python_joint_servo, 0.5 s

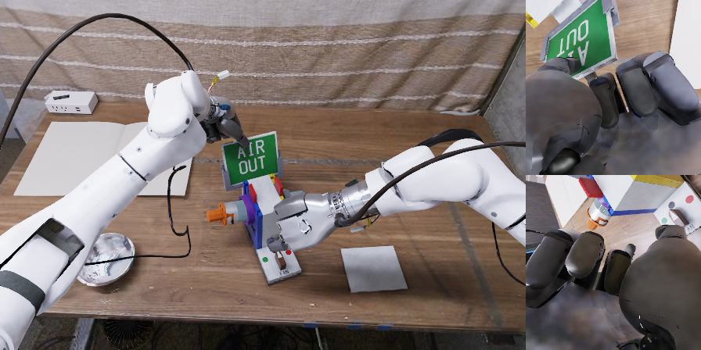R joints -17 -62 -40 -121 -94 57 -24, 443 -67 175, 43 14 -89, 15 -98 -8, 36, tips -15 -144 236, -12 -185 236, 4 -138 136, 28 -137 128, 36 -151 114. L joints 4 20 50 -91 39 55 -57, 660 24 214, -21 -40 -89, 86 36 -36, 3, tips -48 161 215, -47 170 216, -24 140 124, -1 144 121, 16 150 113. Camera 27 -1 824, 66 -2 -75, -1 -100 1
right.servo_j([-0.294, -1.084, -0.690, -2.117, -1.633, 1.002, -0.426])
right.gripper.move(0.036)
right.move_thumb(-0.015, -0.144, 0.236)
right.move_index(-0.012, -0.185, 0.236)
right.move_middle(0.004, -0.138, 0.136)
right.move_ring(0.028, -0.137, 0.128)
right.move_little(0.036, -0.151, 0.114)
left.servo_j([0.073, 0.350, 0.868, -1.596, 0.685, 0.959, -0.988])
left.gripper.move(0.003)
left.move_thumb(-0.048, 0.161, 0.215)
left.move_index(-0.047, 0.170, 0.216)
left.move_middle(-0.024, 0.140, 0.124)
left.move_ring(-0.001, 0.144, 0.121)
left.move_little(0.016, 0.150, 0.113)

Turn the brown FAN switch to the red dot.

right.servo_j([-0.327, -1.059, -0.855, -2.063, -2.028, 0.825, -0.677])
right.gripper.move(0.035)
left.gripper.move(0.000)
